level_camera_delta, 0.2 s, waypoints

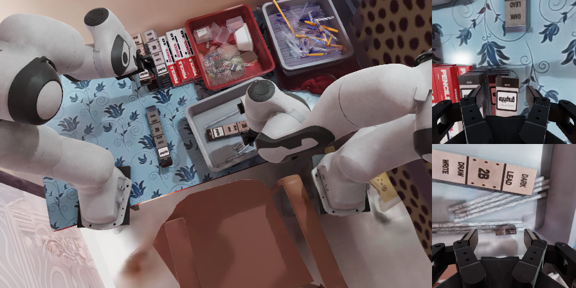R 147 1115 384, 11 99 -5, 92 -9 39, 64. L -268 1084 613, 16 99 3, -95 16 -28, 58. Camera 1201, -1 95 31, 100 1 0

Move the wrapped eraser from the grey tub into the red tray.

R509510496500499501499 L500500500500500500501
